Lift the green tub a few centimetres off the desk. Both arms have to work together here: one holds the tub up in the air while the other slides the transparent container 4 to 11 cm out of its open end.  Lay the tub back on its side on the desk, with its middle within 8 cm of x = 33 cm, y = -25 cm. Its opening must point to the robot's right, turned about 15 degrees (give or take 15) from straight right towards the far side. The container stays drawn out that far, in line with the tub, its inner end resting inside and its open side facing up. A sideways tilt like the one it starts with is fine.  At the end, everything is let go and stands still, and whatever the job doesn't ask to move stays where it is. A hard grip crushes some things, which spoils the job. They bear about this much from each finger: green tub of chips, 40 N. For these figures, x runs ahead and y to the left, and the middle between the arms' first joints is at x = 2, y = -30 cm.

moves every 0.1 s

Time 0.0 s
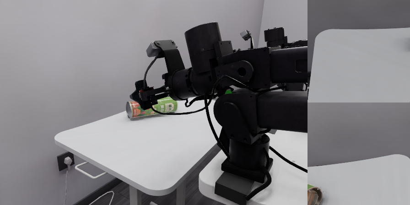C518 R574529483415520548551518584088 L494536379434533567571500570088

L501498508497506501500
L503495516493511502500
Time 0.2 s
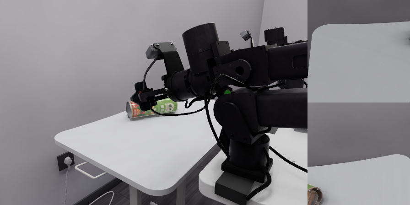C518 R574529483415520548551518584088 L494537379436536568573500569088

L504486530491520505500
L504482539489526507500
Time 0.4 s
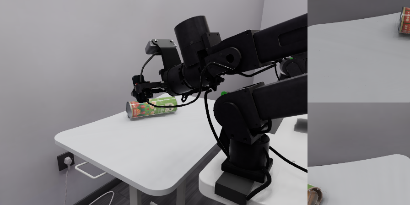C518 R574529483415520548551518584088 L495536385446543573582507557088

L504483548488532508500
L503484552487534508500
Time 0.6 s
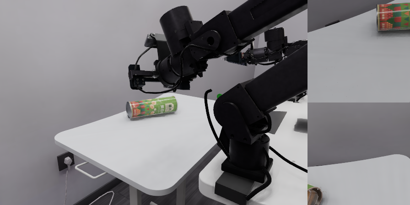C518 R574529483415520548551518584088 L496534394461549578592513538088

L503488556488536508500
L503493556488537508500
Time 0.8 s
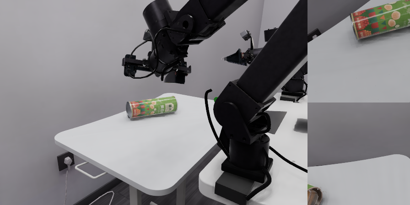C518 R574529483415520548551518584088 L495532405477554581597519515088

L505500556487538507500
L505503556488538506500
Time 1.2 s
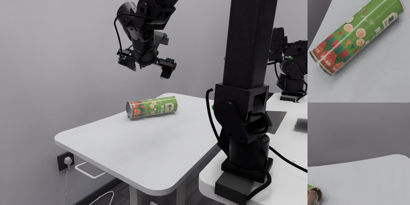C518 R574529483415520548552518584088 L495534428510567574591524466088

L510517554489539503500
L512520552490539502500
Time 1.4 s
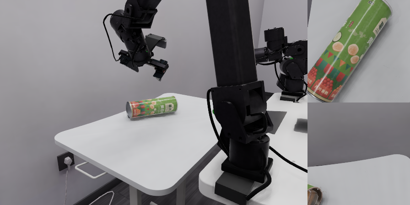C518 R574529483415520548552518584088 L495538440525572565579523444088

L514523544492537501500
L515523538493534500500
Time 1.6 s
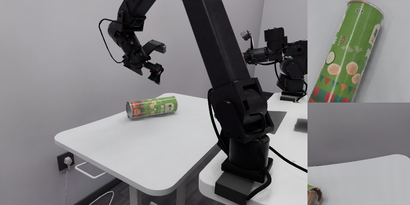C518 R574529483415520548552518584088 L496543450537576554564521426088

L515519528494528499500
L515515521495523498500
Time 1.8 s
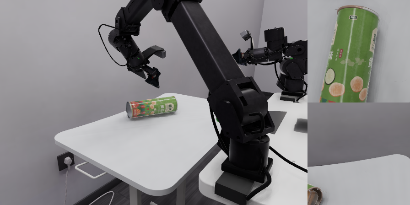C518 R574529483415520548552518584088 L498547457545578544551518416088

L512509511496516498500
L511505505497511498500
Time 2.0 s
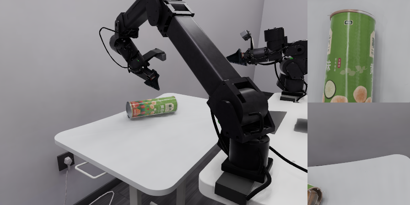C518 R574529483415520548552518584088 L499550459549579538543516411088

L508499501499506498500
L506497498499503498500
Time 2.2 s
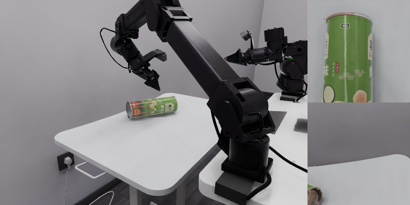C518 R574529483415520548552518584088 L500550460550579536540516410088

L504497498
L503497498
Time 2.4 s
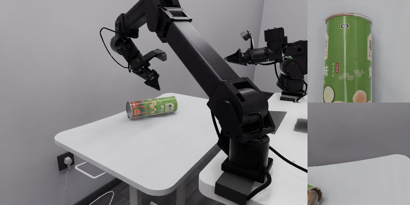C518 R574529483415520548552518584088 L500550459550579536540515410088

L503497498
L503497498
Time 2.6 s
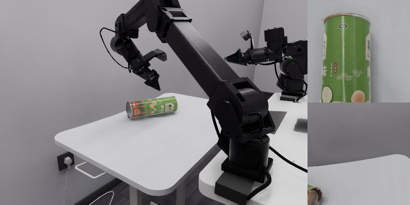C518 R574529483415520548552518584088 L500550459551579535540515409088

L503497499
L502497500
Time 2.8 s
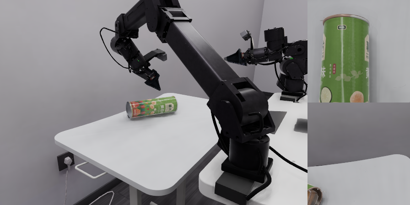C518 R574529483415520548552518584088 L501550459551579535540514409088

L502498500
L501498500
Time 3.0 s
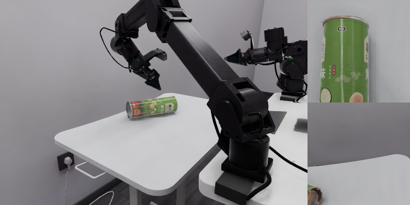C518 R574529483415520548552518584088 L501550459552578535540514409088

hold
hold
L500508505498499505500
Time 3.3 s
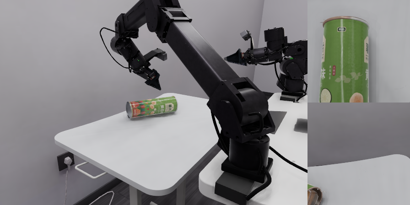C518 R574529483415520548552518584088 L501550459551578535540514409088

L500516510496498510500
L500531515493497517500
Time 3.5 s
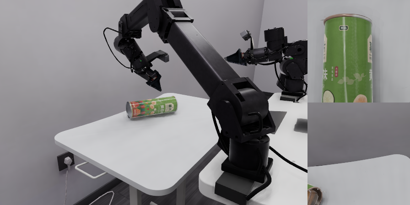C518 R574529483415520548552518584088 L502552461546582533539515409088

L499543516491496520500
L499549515492496517500
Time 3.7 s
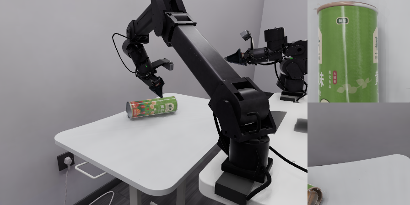C518 R574529483415520548552518584088 L503561464536589529538514409088

L498548513494496514500
L497539511497497509500
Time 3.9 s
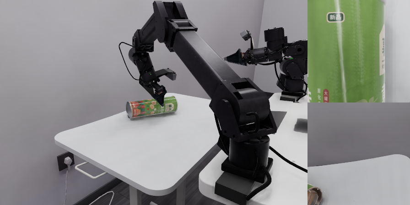C518 R574529483415520548552518584088 L504568466531592526538514408088

L497530509499498505500
L497520506500498503500
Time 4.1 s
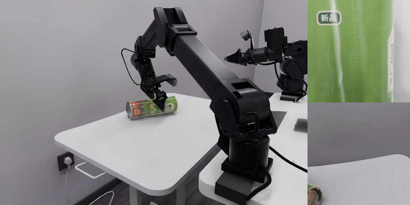C518 R574529483415520548552518584088 L504573467528592525538514408088

L496514505
L497508503500499502468
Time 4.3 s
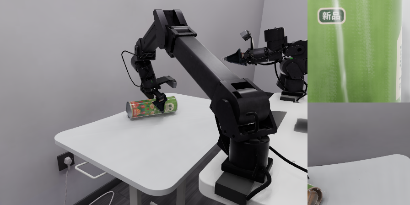C518 R574529483415520548552518584088 L504576468528592526538514409082

L497506501500499502468
L497503501500499502482
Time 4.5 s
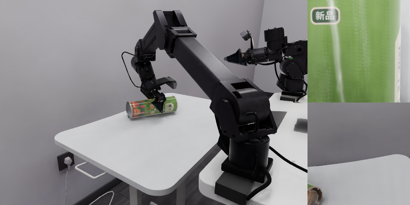C518 R574529483415520548552518584088 L504576468528592526538514409069

L497503501500499502489
L497503501500499502489
L497503501500499502489
L497502501
L497502501
L497502501
L497502501
L497502501
L497502501
L497502501
L498502501
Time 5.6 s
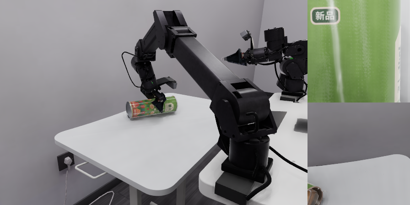C518 R574529483415520548552518584088 L504576468527593526539514409069

R495501497498496500500 L498495500
R489503493495493500500 L498487500
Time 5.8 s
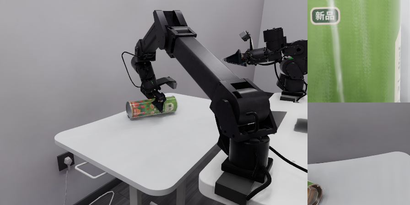C518 R573530483415522548551518584088 L504576468527593526539514409069

R480502487491487501460 L501475493500496501490
R475501484489484502460 L503462487500492501490
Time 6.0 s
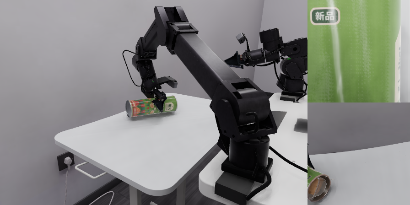C518 R569533480411528537544523587065 L504573465524594525542513410069

R470499481487480504460 L510457477502487499490
R467499480486479504468 L516460470503484499490
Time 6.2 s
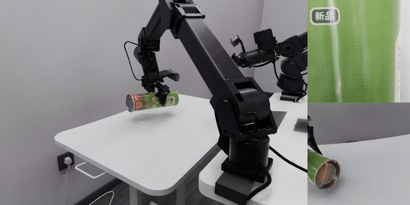C518 R564536477408532523533532589037 L505566460521594527549514414069

R466500480486478505480 L518472466502485498490
R466500481486478505493 L517480468502487498490
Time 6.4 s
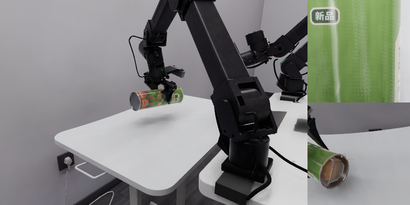C518 R558538473406534507522542588024 L509562452518594529557514419069

R467503482485479505500 L513487473502491499490
R468505482485479504500 L512490477502494499490
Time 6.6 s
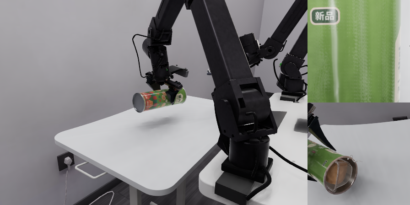C518 R552541470406533491510552585024 L511561446516594530562514423069

R471510482485479504500 L509491486503498499490
R474513482485478503500 L506492492
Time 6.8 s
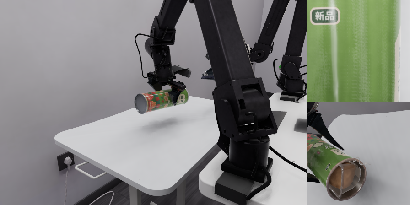C518 R546544467408531475499561579024 L512561443515594531563515424069

R479514483486480503500 L504493498
R483513483486482502500 L503494500
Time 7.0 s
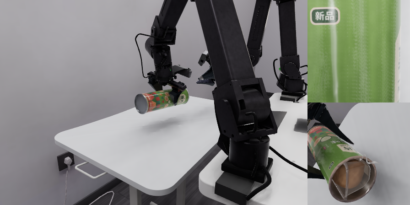C518 R543547465411528464492567574024 L513561443515594531563515424069

R488512485488485501500 L503494501
R491510487490487501500 L503494501
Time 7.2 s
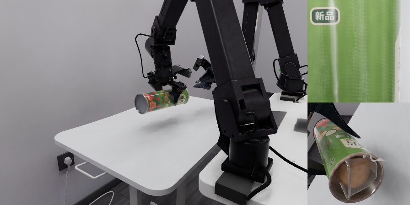C518 R539551462415524452484574565024 L513561443515594532563515424069

R496507490493490501500 L503494501
R498503493496493501500 L503495500
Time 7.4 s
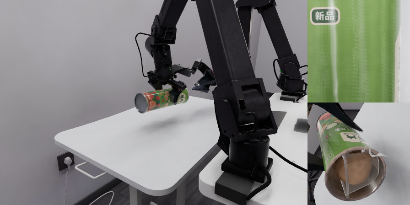C518 R538552461418522447481576562024 L513560443515593532563516424069

R500500495498496501500 L503497500
R501499497 L502498500
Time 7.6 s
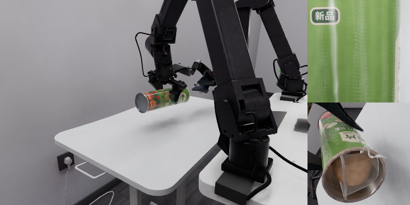C518 R538553461419521446479577561024 L513559443516593532563515424069

R501499497
R501499497
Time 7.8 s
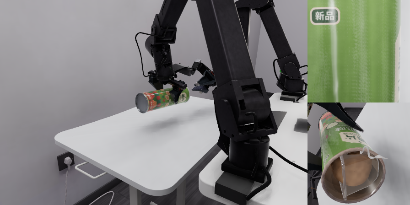C518 R538553461419521446479577561024 L513559443517593532563515424069

R501499497
R501499498
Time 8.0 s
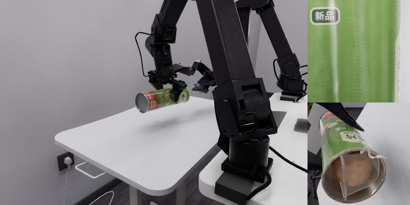C518 R538553460419521445479577560024 L513559443517593532563515424069

R501499498
hold
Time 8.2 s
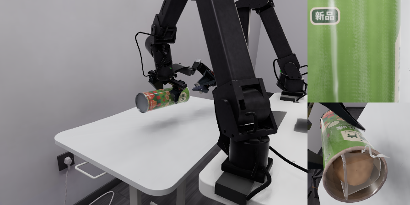C518 R538552460419520445479577560024 L513559443517593532563515424069

hold
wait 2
R494501495499500499500
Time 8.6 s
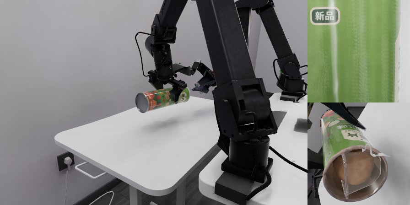C518 R538552460419520445479577560024 L513559443517593532563515424069

R489503489498500498500
R483505487
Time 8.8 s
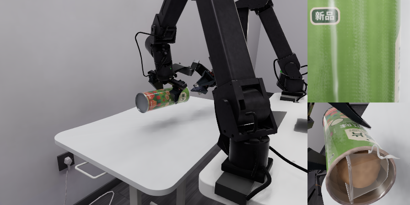C518 R536553457421520443478578558024 L513559443517593532563515424069

R480507488499502498500
R482505492
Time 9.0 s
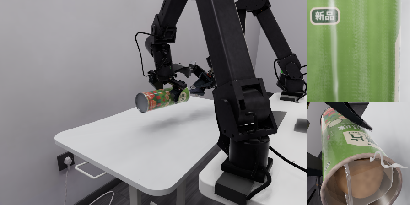C518 R533554454421521442479579558024 L513559443517593532563515424069

R486504495
R490503498
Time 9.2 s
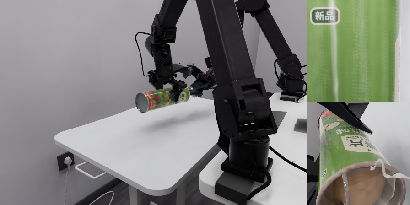C518 R531554453421521443479579558024 L513559443517593532563515424069

R492503499
R495502501500502500478
